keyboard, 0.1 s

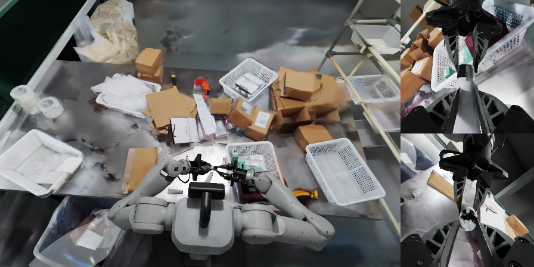R 122 1111 479, -92 19 34, 12 -70 70, 25. L 88 1116 490, 81 54 23, -16 58 -80, 22. Camera 1305, 2 84 54, 100 -2 0

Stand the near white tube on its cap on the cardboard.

R> k6 e1 j2 x25 L> x22
